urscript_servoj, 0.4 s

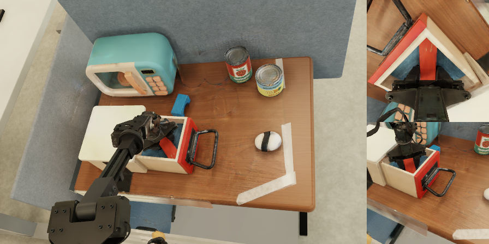R joints 13 1 34 10 40 -39, 286 73 54, 15 12 -98, -69 72 -2, 28. Camera 10 -250 744, 41 35 -85, 19 -94 -29
servoj([0.2213, 0.0254, 0.5903, 0.1767, 0.6936, -0.6758])
rq_move(108)

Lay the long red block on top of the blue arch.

servoj([0.2073, -0.0356, 0.5114, 0.1948, 0.7864, -0.6308])
rq_move(143)
